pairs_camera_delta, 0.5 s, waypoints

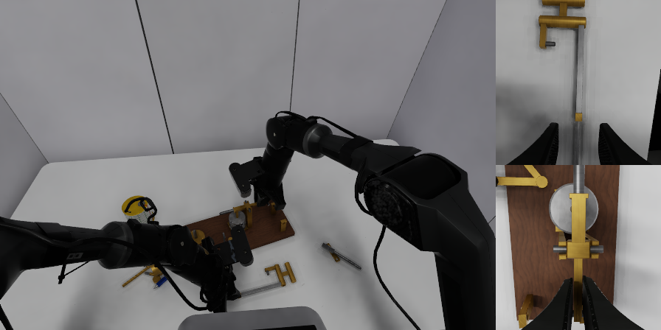R 30 87 693, -19 69 70, -34 -72 61, 6. L -32 248 581, 42 59 69, 26 65 -71, 29. Camera 635, -1 -73 -69

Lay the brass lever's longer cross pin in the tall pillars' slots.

R: position x=-2 y=+2 z=+0 rotation rx=-0.1 ry=-0.2 rz=+0.3 grip=+13 | L: position x=+12 y=+15 z=+22 rotation rx=-0.1 ry=-0.1 rz=+0.0 grip=-1
